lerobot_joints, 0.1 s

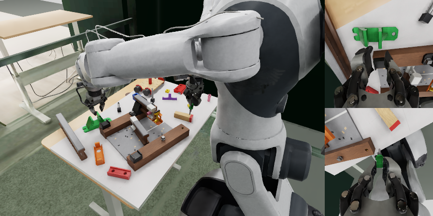R joints 7 -61 -30 -129 137 34 -60, 200 -61 145, 2 7 -100, -56 -82 -7, 13. L joints 5 -70 14 -51 -6 8 -53, 566 180 105, 20 -7 -98, -37 -93 -1, 22. Camera -114 660 698, 44 -67 -60, -83 -55 0
{"right_j1.pos": 6.7, "right_j2.pos": -61.3, "right_j3.pos": -29.8, "right_j4.pos": -129.1, "right_j5.pos": 137.4, "right_j6.pos": 34.1, "right_j7.pos": -60.2, "right_grip.pos": 10, "left_j1.pos": 5.4, "left_j2.pos": -69.7, "left_j3.pos": 13.9, "left_j4.pos": -50.6, "left_j5.pos": -5.9, "left_j6.pos": 7.6, "left_j7.pos": -53.4, "left_grip.pos": 19}

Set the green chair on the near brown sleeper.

{"right_j1.pos": 8.1, "right_j2.pos": -55.6, "right_j3.pos": -31.7, "right_j4.pos": -132.0, "right_j5.pos": 131.3, "right_j6.pos": 37.3, "right_j7.pos": -57.0, "right_grip.pos": 0, "left_j1.pos": 5.4, "left_j2.pos": -69.7, "left_j3.pos": 13.9, "left_j4.pos": -50.6, "left_j5.pos": -5.9, "left_j6.pos": 7.6, "left_j7.pos": -53.4, "left_grip.pos": 19}
